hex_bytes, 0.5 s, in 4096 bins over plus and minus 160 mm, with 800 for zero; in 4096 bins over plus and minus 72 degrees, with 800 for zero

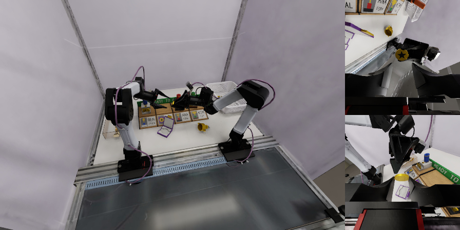R 10 542 695, -99 -9 10, 7 27 96, 43. L -40 526 693, 89 43 17, 31 -83 46, 60. Camera 756, 0 68 74, 100 0 0

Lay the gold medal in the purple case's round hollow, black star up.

800800800800800800FFF7DE7E494C8087F380554D
